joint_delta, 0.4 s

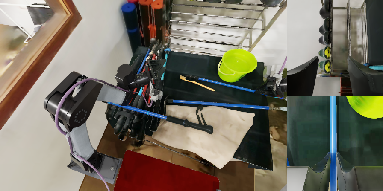R joints -16 146 126 -74 -48 -104, 490 -342 19, 15 73 -67, 99 -11 10, 10. L joints -14 118 49 69 45 90, 468 95 143, 52 -86 0, 0 0 -100, 51. Camera 84 22 644, 39 22 -89, 26 -96 -13

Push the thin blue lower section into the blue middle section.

R493342367558487487490 L500500500500500500499
